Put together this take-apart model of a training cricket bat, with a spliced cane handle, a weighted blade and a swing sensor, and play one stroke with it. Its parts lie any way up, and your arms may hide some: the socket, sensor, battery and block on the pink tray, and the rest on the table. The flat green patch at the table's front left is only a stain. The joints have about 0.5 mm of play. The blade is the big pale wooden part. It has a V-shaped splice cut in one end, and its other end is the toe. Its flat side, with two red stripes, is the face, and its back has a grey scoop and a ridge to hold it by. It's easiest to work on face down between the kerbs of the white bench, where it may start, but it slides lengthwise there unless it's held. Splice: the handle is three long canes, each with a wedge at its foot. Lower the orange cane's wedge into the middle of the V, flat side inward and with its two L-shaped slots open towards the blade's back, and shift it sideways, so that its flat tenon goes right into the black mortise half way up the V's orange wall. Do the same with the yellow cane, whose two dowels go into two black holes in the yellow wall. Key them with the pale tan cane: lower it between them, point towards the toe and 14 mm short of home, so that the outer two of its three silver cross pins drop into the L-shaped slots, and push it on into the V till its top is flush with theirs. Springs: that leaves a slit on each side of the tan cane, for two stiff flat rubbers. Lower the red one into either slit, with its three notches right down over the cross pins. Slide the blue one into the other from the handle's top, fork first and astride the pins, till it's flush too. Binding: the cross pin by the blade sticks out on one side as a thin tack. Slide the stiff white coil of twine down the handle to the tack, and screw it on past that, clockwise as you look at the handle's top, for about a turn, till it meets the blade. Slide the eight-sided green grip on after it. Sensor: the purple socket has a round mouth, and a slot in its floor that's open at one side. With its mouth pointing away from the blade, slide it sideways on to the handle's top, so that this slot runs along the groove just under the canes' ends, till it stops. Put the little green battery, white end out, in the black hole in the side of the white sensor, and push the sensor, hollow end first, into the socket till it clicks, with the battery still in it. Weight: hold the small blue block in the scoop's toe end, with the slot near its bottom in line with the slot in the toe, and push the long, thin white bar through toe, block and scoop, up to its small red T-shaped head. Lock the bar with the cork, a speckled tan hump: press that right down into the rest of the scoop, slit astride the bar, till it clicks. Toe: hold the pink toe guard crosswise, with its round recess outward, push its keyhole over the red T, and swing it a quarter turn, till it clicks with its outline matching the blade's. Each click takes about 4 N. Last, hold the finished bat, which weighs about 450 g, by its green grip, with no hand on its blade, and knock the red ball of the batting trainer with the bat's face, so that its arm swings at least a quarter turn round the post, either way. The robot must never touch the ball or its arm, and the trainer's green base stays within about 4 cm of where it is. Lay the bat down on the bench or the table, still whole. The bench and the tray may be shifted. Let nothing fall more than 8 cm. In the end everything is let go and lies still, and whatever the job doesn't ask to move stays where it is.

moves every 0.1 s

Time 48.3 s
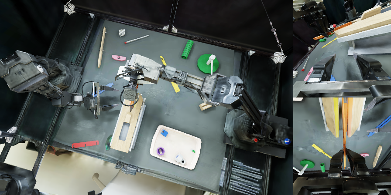C575 R491707322501600500403501525004 L469719307597523509499537407061

R496506500
R496506500
R496506500
R496506500
R496506500
R497506499
R498504500
